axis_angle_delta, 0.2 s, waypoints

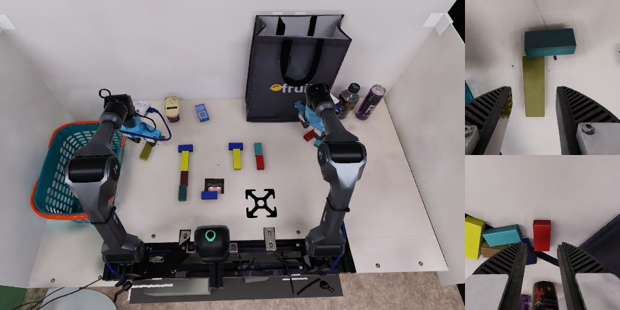R 439 -335 58, 14 -20 -97, 81 58 -1, 37. L 397 288 61, 12 -4 -99, -28 -96 0, 43. Camera -158 -3 931, 49 -3 -87, -3 -100 2

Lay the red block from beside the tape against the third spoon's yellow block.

right gripper: 3.9
left position: 0.0 0.2 -0.2; rotation: 0.02 0.05 1.00 0.7; gripper: 4.4
